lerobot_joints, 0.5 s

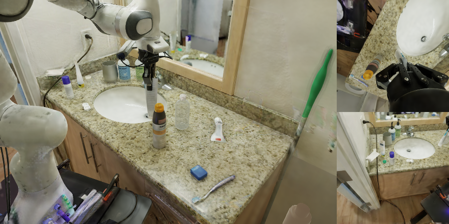R joints 14 -10 -32 -132 -5 125 61, 467 -154 189, 2 2 -100, 97 22 3, 11. Camera -312 -538 650, 77 30 -56, 36 -93 0
{"j1.pos": 14.3, "j2.pos": -10.4, "j3.pos": -32.2, "j4.pos": -132.4, "j5.pos": -5.4, "j6.pos": 124.9, "j7.pos": 61.4, "grip.pos": 13}

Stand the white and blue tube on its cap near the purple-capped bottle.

{"j1.pos": 14.2, "j2.pos": -10.7, "j3.pos": -31.5, "j4.pos": -131.0, "j5.pos": -7.3, "j6.pos": 122.3, "j7.pos": 62.9, "grip.pos": 1}
